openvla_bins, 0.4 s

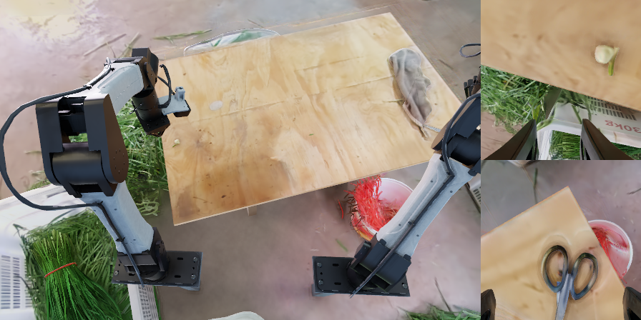R 622 -115 757, 38 50 78, -25 87 -43, 88. L -236 -89 812, -8 38 92, 48 82 -29, 31. Camera 1220, -4 -47 -88

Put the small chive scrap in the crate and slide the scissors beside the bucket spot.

128 128 127 128 128 127 227 139 123 130 125 133 133 82
